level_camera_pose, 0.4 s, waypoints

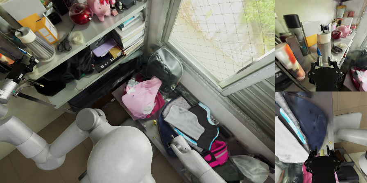R 238 1029 -48, 0 100 0, -84 1 -55, 36. L -517 553 342, 12 21 97, 99 1 -13, 33. Camera 1201, 0 95 31, 100 0 0
R560757238500600500416501445036 L371638335512521597599501487033

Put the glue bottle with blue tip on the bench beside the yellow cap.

R560757238500600500416500445036 L368638339509520597600501490035
